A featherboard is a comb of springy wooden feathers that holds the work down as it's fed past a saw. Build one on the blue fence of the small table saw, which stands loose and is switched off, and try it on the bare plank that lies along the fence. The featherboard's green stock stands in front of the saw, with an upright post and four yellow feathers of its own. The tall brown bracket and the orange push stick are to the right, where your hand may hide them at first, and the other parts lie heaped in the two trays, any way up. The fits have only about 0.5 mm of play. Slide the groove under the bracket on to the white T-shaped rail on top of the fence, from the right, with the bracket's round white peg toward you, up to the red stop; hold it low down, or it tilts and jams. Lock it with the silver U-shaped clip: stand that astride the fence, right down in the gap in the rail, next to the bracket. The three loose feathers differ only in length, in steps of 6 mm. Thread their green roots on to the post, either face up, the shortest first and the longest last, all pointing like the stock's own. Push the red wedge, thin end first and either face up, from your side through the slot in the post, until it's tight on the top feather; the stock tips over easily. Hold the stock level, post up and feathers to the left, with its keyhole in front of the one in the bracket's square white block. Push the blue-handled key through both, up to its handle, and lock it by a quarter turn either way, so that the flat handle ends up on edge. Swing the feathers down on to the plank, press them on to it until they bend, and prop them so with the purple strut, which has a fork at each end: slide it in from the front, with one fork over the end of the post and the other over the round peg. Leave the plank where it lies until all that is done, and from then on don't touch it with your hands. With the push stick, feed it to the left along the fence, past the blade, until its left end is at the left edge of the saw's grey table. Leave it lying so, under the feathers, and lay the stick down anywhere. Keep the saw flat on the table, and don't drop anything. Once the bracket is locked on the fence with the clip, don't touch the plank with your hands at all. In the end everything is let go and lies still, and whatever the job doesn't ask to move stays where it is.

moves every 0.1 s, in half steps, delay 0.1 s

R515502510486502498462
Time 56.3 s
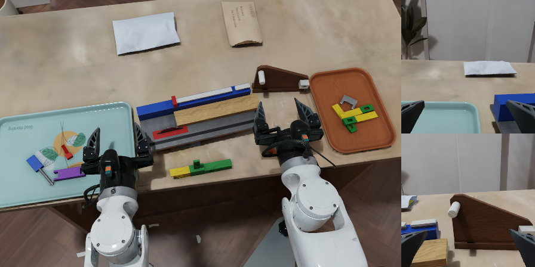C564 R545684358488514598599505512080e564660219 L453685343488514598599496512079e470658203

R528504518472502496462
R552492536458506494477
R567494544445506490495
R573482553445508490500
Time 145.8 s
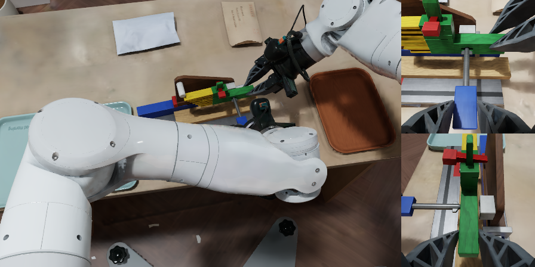C564 R527680363432571482476501597018e585600304 L523679341483574565597500526022e461604293

L497500510e509464507
L494496511
L495498505
hold
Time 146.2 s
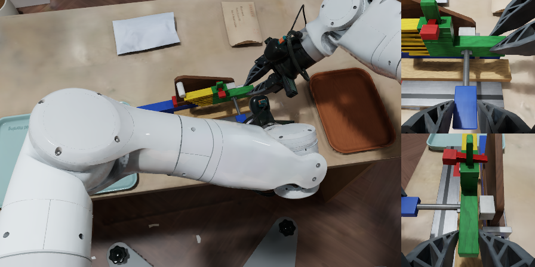C564 R527680363432571482476501597018e585600304 L523679342483574565597500526022e462600294

hold
R500502502 L497502510
R498502502 L493504519
L494504517
L494502511e506476503
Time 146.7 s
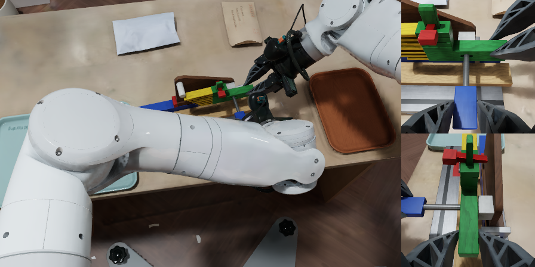C564 R527680363432571482475501597018e584600304 L522679345483574565597500526022e462599294

L497502508e510470503
L494498511
L497500510
L499500510
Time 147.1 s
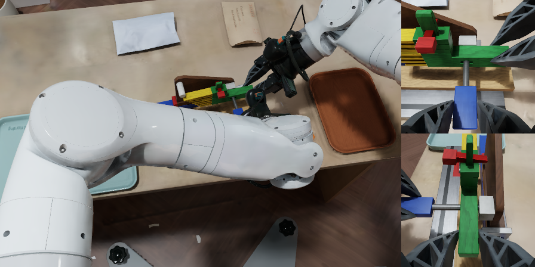C564 R527680363432571482476501597018e584600304 L521679346483574565597500526022e463596295

L499500506e504484501
Le504484501
hold
hold
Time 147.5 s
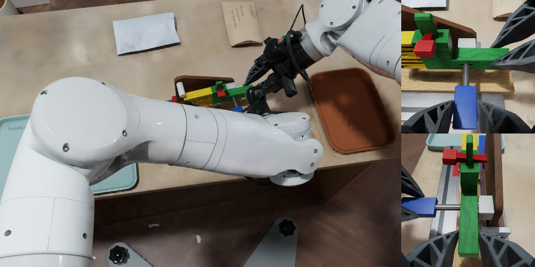C564 R527680363432571482476501597018e584600304 L521679347483574565597500526022e464595295

hold
R500500502 L495502520
L490502539502500500490
L488502539
L492500529
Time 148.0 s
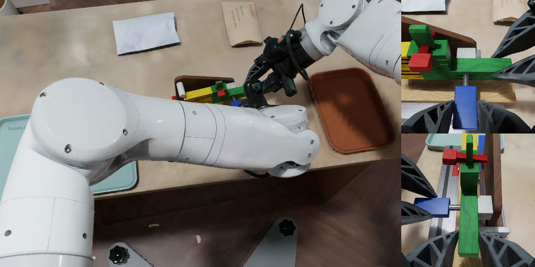C564 R527680363432571482476501597018e584600304 L520679352483574565597500526022e463595295

L496500514505500482490
L499500504509500463490
L502502500514500445490
L502502500517500434490
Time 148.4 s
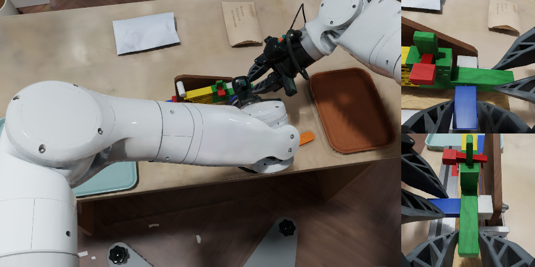C564 R527680364432571483476500597018e584600304 L520680355496573569595481526022e454598293

L500502498515500434490
R497500495 L501502496515500437490
R497500495 L500500498515500439490
R497500495 L500500498515500439490e432592426
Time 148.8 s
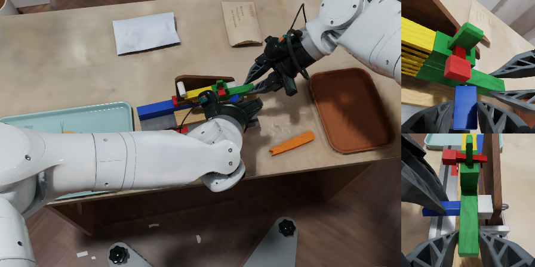C564 R527680364432571483476500597018e584600304 L520680355528558577575437520022e434610285

R497500495 L500500498513498439490e449594420
R497500495 L500500498513498439490
R496500497 L502500498512498441490
L502500498512498443490
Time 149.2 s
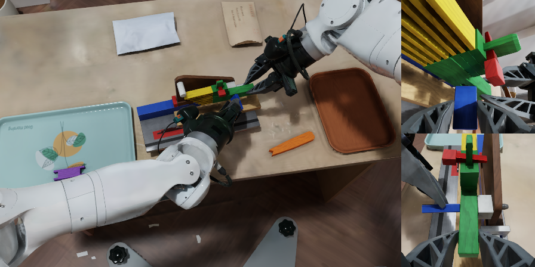C564 R527680364432571483476500597018e584600304 L520679355548532582541409512022e424627270

L502500498511500451490
R496502497 L500500500510500459490
L502500500505498478490e516532476
L502500500501498494490e508516487
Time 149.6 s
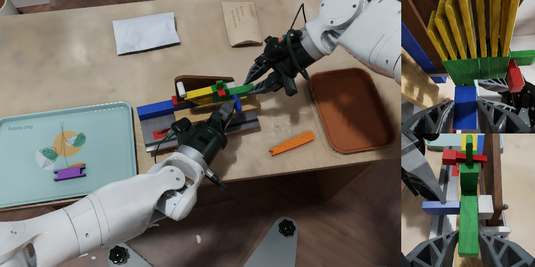C564 R527680364432571483476501597018e584600304 L520679355554509583510401504022e425637261

hold
hold
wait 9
R498496500504498486490
R498490500506498471490
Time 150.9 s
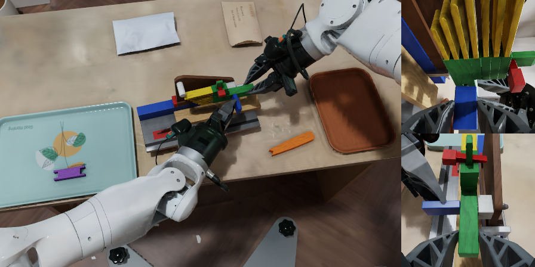C564 R527680364433572483476501597018e584599305 L520679355554508584509400504022e426639260

R494484499513498451490
R492480499517496440490
R488476498519496436490
R486476496519496436490
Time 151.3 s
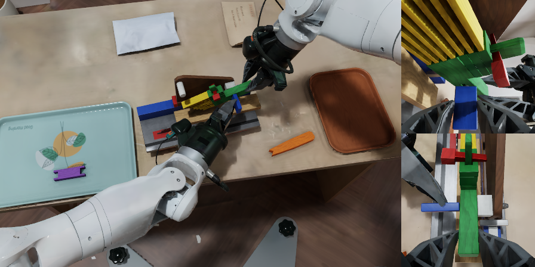C564 R526677364464593490476501597018e581586306 L520679355554508584508400504022e426639260

R486482496515496454490
R488488498508498471490e459486504
R490492499505498480490e471496502
R490494499504500486490
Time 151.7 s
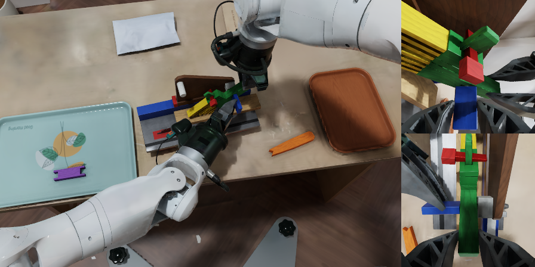C564 R525674364496600498475501597018e570578307 L520679355554508584508400504022e426639260

R490494499504500486490
R490492499504498486490
R492494499503498492490
R494496499
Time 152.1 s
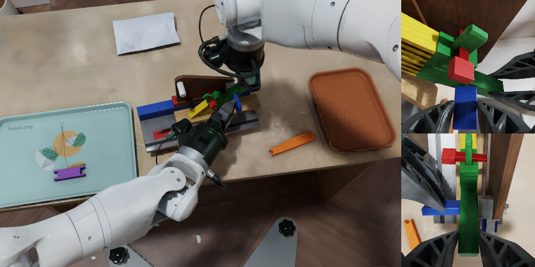C564 R525673363506600501475500597018e565577307 L520679355554508584508400505022e426639260

R494498499
R494498499
R494498499
R494498499
R494496499
R494498499
R494498499
R494498499
R494498499
R494498499
R494498499
R494498499 L502500500500502500516
R494498499 L502500500500502500516
R494496499 L500500500500500500512
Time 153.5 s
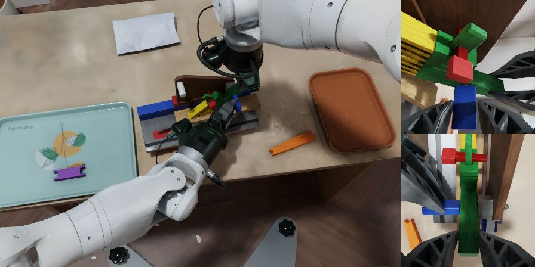C564 R524673363507600501475500597018e564576307 L521679355555508583508400504029e426639260

R498496502 L496502499
R498498502 L496502499
R498498502
R498498502
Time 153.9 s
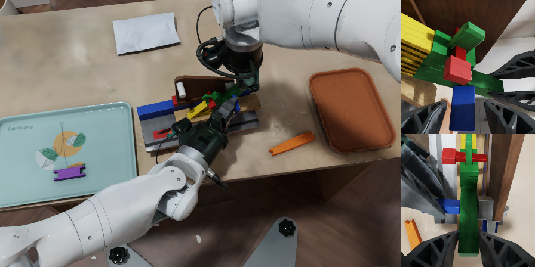C564 R524673363507600501475500597018e564576307 L520679355554508584508400504036e426638260

R498498502 L490500482
R498498502 L479498465
R498498502 L446492454508516515500
R498498502 L420488452516530529500
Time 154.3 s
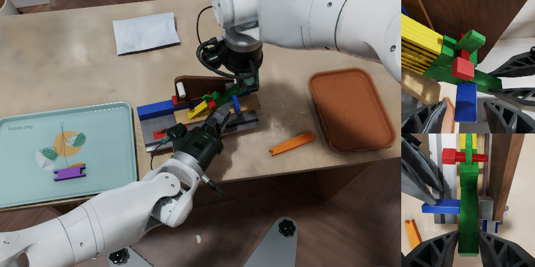C564 R524673363507600501475500597018e564576307 L515679348559509581512401502036e419634257

R498498502 L391488468523536540500
R498498502 L391490468524544546500
R498498502 L383500473526546548500e445434464
R498498502 L378512477527544548500e460450468
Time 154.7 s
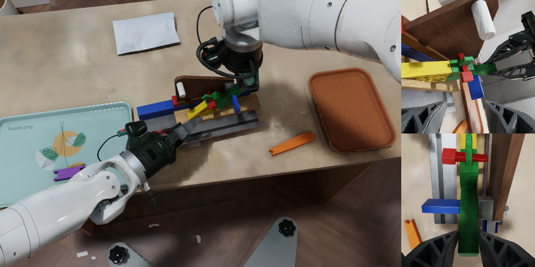C564 R524673363507600501475500597018e564576307 L497678341576516563536409480036e406621251

R498498502 L371520482526540548500
R498498502 L373522482526542548500
R498498502 L376524480526544548500
R498498502 L374524480526542548500
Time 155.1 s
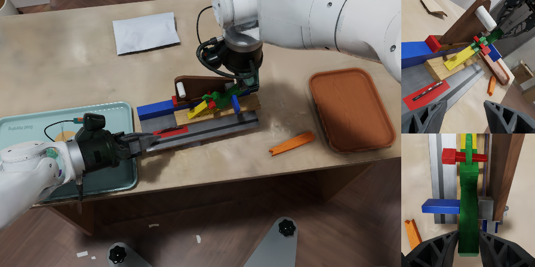C564 R524673363507600501475500597018e564576307 L473682334585535540552432448036e400612248

R498498502 L374522480526542548500
R498498502 L376522480526542548500e496484499
R498496502 L378520481527542548500e496488497
R498498502 L378518481528542546500
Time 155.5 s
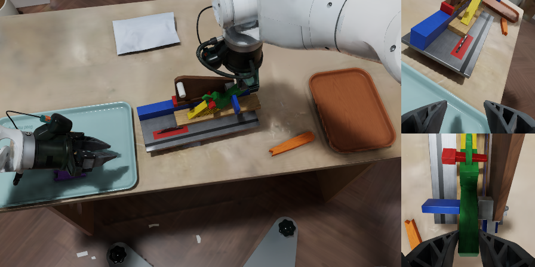C564 R524673363507600501475500597018e564576307 L448688327578559520548463420036e399607248

R498498502 L378520479526544546500
R498498502 L378522477524544546500
R498498502 L402516480519534537500
R498498502 L423510485516526529500
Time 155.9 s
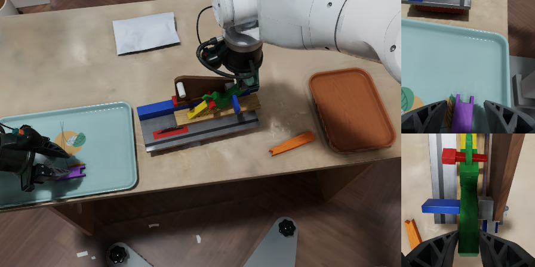C564 R524673363507600501475500597018e564576307 L424693322560580510525493404036e398603247

R498498502 L460504494510514516500
R498498502 L490500499
R498498502
R498498502
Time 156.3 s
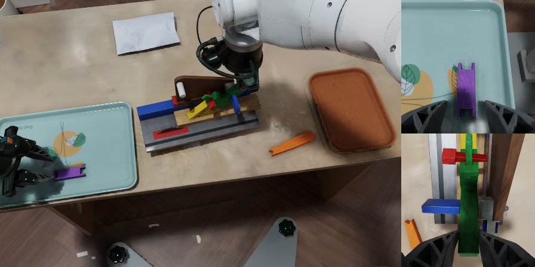C564 R524673363507600501475500597018e564576307 L416694321552585510518500402036e397602246

R498498502
R498498502
R498498502
R498498502
R498498502
R498498502
R498498502
R498498502
R498498502
R498498502 L518528505496500514505
R498498502 L537558509494500527505
R498498502 L546552506496504516500
R498496502 L530536500
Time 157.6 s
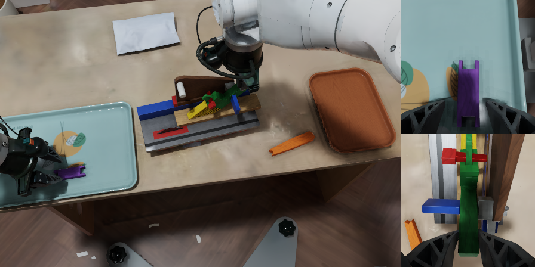C564 R524673363507600501475500597018e564576307 L420701322542590508517500402040e398602248

R498498502 L507522497
R498498502 L496508497
R498498502 L494502501500498502460
R498498502 L494502501500498502460
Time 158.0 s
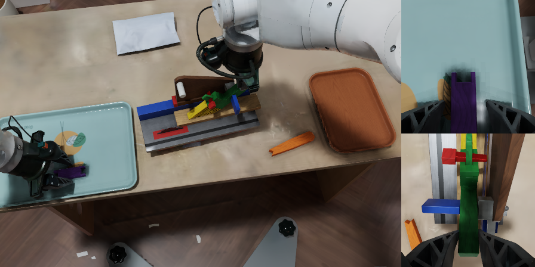C564 R524673363507600501474500597018e564576307 L423704322542590507516500401033e399604250

R498498502 L496500501500498500475
R498498502 L496500501500498500477
R498498502 L496500501500498500477
R498498502 L498500500500500500477
R498498502
R498498502
R498498502
R498498502
R498498502
R498498502
R498498502
R498498502
R498498502
R498498502
R498498502
R498498502
R498498502
R498498502 L502478500
R498498502 L504456501502500502490
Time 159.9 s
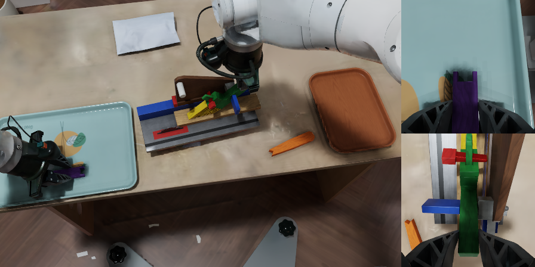C564 R524673363507600501474500597018e564576307 L422703321542591507517499401024e398602248

R498498502 L549442509523510519490
R498498502 L593438513539520536490
R498498502 L634436509547528541490
R498498502 L640440510552530546490
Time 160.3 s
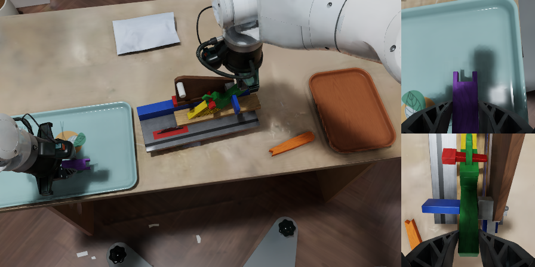C564 R524673363507600501474500597018e564576307 L431694324523595523509521403024e396598243

R498498502 L642446510552530548490
R498498502 L641450516550530547490
R498498502 L638454526550530545490e548536602
R498496502 L632456535550530545490e565584594
